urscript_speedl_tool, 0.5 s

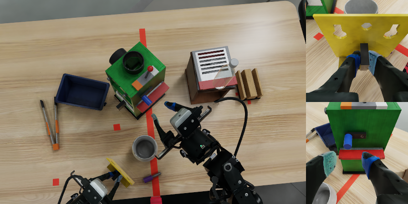R 19 625 152, -65 30 70, 73 -1 68, 35. L -94 743 1, 61 46 64, 72 2 -70, 10. Camera 813, 0 96 26, 100 0 0

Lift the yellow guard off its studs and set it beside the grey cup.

speedl(in_tool([0.000, 0.000, 0.000, 0.00, 0.00, 0.00]), a=5) # right
rq_move(163) # right
speedl(in_tool([-0.038, 0.017, 0.010, 0.00, 0.00, 0.00]), a=5) # left
rq_move(255) # left
